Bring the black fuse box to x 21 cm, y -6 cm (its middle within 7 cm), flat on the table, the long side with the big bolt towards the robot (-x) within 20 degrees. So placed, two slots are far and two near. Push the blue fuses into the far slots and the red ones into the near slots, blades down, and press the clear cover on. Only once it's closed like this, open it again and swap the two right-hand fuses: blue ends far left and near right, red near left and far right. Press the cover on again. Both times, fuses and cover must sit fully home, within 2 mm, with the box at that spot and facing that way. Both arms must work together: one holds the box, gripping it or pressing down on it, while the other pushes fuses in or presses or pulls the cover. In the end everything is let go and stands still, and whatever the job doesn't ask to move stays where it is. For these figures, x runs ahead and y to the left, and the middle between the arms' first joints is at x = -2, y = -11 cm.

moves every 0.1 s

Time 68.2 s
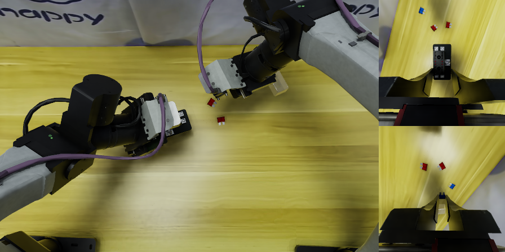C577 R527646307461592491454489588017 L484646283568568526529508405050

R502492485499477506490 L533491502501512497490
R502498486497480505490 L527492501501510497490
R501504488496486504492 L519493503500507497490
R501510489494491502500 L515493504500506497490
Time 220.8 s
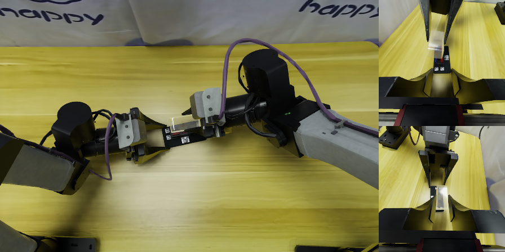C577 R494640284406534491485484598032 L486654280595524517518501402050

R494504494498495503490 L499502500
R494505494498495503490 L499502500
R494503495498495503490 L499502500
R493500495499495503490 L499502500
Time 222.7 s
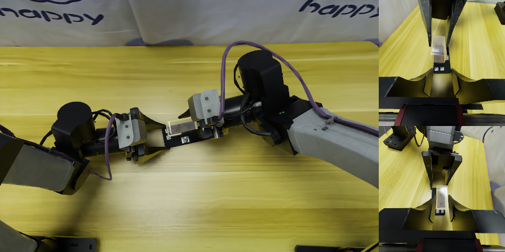C577 R492641283406531485480485597032 L486654280595524517518501402050

R506503502 L499502500
R505503502 L499502500
R505503501498500498490 L499502500
R504503500497500498490 L499502500
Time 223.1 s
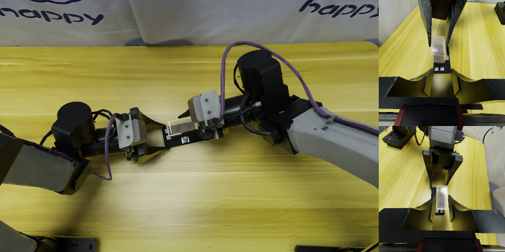C577 R492641283406531485479483596032 L486654280595524517518501402050

R504503500497501498490 L499502500
R504502499497501498490 L499502500
R504502499497501498490 L498502500
R503502499497501498490 L498502500
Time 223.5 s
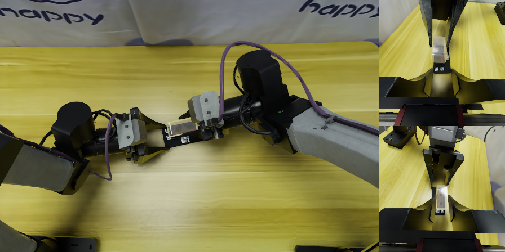C577 R493642282407532484479485597032 L486654280595524517518501402050

R502500500 L499502500
R502499502 L499502500
R501499502 L499502500
R501499502 L499502500
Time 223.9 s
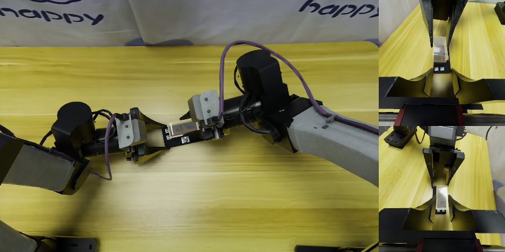C577 R493642282407533484479487597032 L486654280595524517518501402050

R500498501 L499502500
L499502500
L499502500
L499502500
L499502500
L498502500
L499502500
L499502500
L499502500
L498502500
R500499501 L499502500
R500498502 L499502500
R500498502 L499502500
R500499502 L499502500
L499502500
L499502500
L498502500
L498502500
L499502500
L499502500
R501504499 L499502500
R501507499498500499490 L499502500
R501510498 L499502500
R501510498 L499502500
R501513497497500498490 L499502500
R502516497496499498490 L499502500
R502516497496499498490 L499502500
R502517496496500498490 L499502500
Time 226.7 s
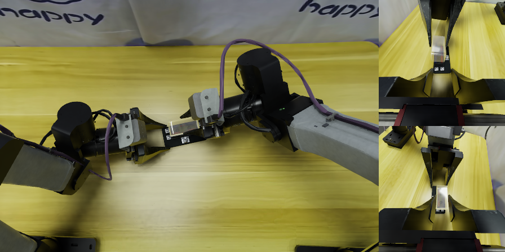C577 R493642283407533485479487597032 L486654280595524517518501402050

R501517495496499498490 L499502500
R501517495496499498490 L499502500
R501517495496499498490 L498502500
R501516495496499498490 L498502500
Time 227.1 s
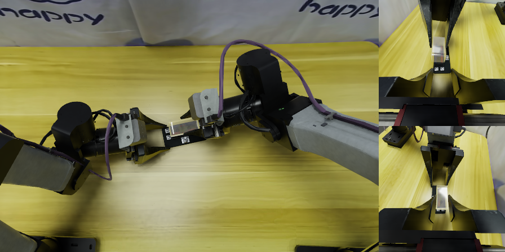C577 R494643283407533484479488597032 L486654280595524517518501402050

R501514496497499498490 L499502500
R501514495497499498490 L499502500
R501512496497499499490 L499502500
R500507497 L499502500
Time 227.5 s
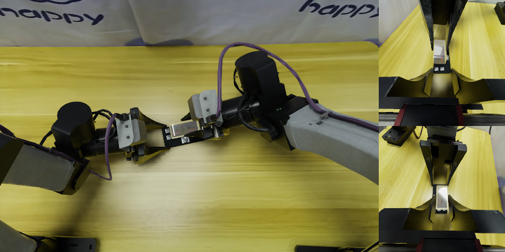C577 R494645283407534484479490597032 L486654280595524517518501402050

R500504497 L499502500
R500504497 L499502500
R500504498 L499502500
R500504498 L499502500
R500502498 L499502500
